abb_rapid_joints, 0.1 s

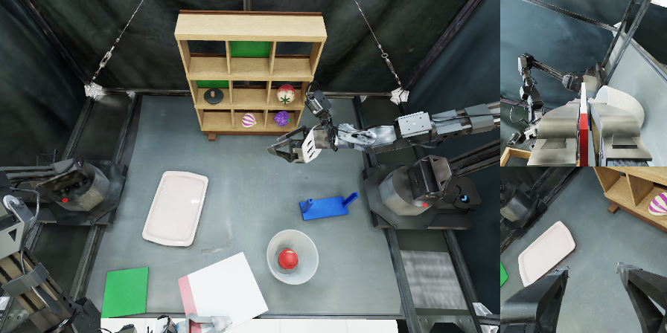R joints -3 -20 52 78 -14 -39, 75 -80 194, 28 83 -49, 73 -51 -45, 49. L joints -59 32 10 -80 -76 120, -312 27 192, 21 -98 -4, -31 -2 -95, 5. Camera -259 -7 723, 46 -1 -89, 1 -100 2
T_ROB_R: MoveAbsJ [-3.4,-20.0,52.3,77.5,-13.5,-38.6], vmax, fine, tool0;
T_ROB_R: g_MoveTo 49.3;
T_ROB_L: MoveAbsJ [-58.7,31.5,9.9,-79.7,-75.6,120.1], vmax, fine, tool0;
T_ROB_L: g_MoveTo 4.7;

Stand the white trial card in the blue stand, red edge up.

T_ROB_R: MoveAbsJ [-6.6,-17.0,48.7,74.1,-4.8,-32.8], vmax, fine, tool0;
T_ROB_R: g_MoveTo 42.0;
T_ROB_L: MoveAbsJ [-54.9,27.8,9.9,-77.0,-66.8,117.9], vmax, fine, tool0;
T_ROB_L: g_MoveTo 0.0;
